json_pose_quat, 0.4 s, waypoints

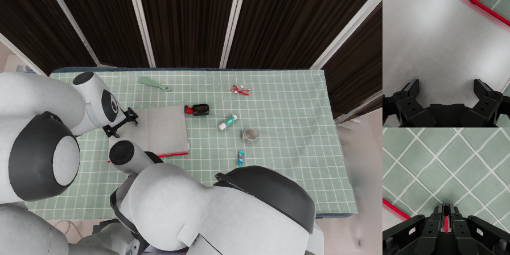R 268 150 24, 0 -1 -100, -71 71 0, 9. L 447 255 12, -19 -16 -97, -64 77 -1, 85. Camera 147 -24 880, 34 -1 -94, 1 -100 1
{"right": {"position": [0.268, 0.150, 0.024], "rotation": [0.001, 0.384, -0.924, 0.003], "gripper": 0.009}, "left": {"position": [0.447, 0.255, 0.012], "rotation": [0.117, 0.336, -0.933, 0.046], "gripper": 0.085}}

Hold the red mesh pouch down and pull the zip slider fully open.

{"right": {"position": [0.270, 0.094, 0.026], "rotation": [0.000, 0.385, -0.923, 0.000], "gripper": 0.000}, "left": {"position": [0.446, 0.257, 0.008], "rotation": [0.117, 0.335, -0.934, 0.042]}}
